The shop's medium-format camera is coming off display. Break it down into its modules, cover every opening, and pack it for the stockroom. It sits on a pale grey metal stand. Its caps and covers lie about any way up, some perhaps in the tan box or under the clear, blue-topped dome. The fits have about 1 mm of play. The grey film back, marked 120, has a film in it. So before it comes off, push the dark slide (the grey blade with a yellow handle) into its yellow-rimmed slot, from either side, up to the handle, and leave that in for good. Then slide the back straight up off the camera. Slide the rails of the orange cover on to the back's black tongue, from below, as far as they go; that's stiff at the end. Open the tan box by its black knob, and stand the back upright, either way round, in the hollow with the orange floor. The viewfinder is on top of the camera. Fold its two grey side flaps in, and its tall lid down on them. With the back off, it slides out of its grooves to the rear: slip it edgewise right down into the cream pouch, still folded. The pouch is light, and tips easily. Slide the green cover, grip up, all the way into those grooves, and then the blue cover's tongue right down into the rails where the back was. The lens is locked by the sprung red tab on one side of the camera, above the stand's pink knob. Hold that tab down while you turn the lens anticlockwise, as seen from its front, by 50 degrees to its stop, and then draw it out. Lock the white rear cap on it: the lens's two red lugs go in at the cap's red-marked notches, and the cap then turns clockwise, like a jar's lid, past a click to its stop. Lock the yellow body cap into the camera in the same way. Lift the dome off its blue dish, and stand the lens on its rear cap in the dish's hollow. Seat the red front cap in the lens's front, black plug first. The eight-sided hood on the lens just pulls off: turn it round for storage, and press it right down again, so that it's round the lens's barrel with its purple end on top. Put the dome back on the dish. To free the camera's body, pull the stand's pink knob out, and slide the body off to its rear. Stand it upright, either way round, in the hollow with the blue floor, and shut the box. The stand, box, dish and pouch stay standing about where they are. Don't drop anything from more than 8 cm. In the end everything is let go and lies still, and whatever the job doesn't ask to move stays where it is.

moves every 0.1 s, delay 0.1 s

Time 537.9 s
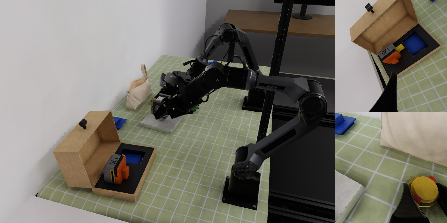C531 R485690579423564501503502600040 L502629450433570526565538566068

R500500501500500499461
R500501500500500499461
R501501500
hold
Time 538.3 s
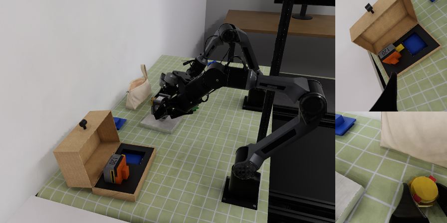C531 R485690579423564501503502600040 L502629450433570526565538566068

R501501501
R501501501
R501501501
R501501501
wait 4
R501490500 L498495515505503503500
R502479500 L495489529510506507500
